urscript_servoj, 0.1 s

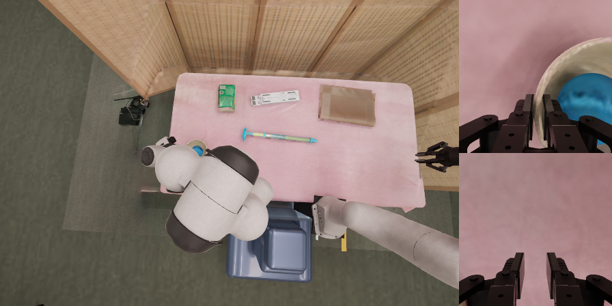R joints -12 -9 -38 -140 6 123 -2, 298 -550 192, 2 25 -97, -100 10 0, 20. L joints 45 3 18 -159 -31 151 7, 180 549 50, 16 -20 -97, 61 -75 25, 8. Camera 89 305 1023, 14 2 -99, 13 -99 0
servoj([-0.2022, -0.1497, -0.6709, -2.4397, 0.1080, 2.1381, -0.0391]) # right
rq_move(195) # right
servoj([0.7774, 0.0488, 0.3056, -2.7664, -0.5445, 2.6422, 0.1228]) # left
rq_move(232) # left

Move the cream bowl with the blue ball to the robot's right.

rq_move(194) # right
servoj([0.7779, -0.0218, 0.3159, -2.7802, -0.4714, 2.6039, 0.0533]) # left
rq_move(255) # left
